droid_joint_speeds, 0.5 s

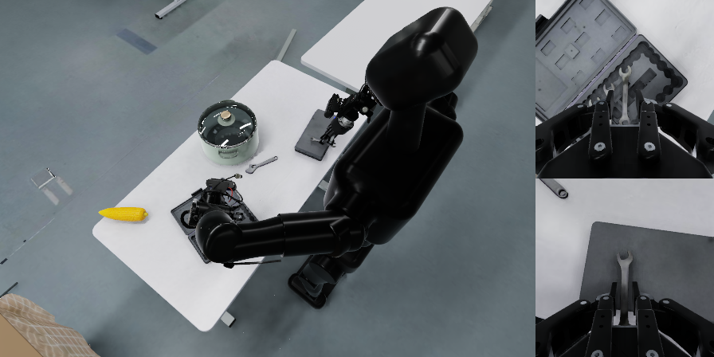R joints 84 -46 -42 114 -63 -3 -27, 309 -234 67, 38 15 -91, 37 -93 0, 20. L joints -84 47 32 -85 105 -23 -22, 355 279 87, 16 -23 -96, -84 -54 -1, 32. Camera -53 507 1113, 34 -37 -86, -75 -66 -1

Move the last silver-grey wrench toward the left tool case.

[0.05, 0.36, 0.09, 0.01, -0.09, 0.10, -0.04, 1.00, 0.00, 0.00, 0.00, 0.00, 0.00, 0.00, 0.00, 0.62]
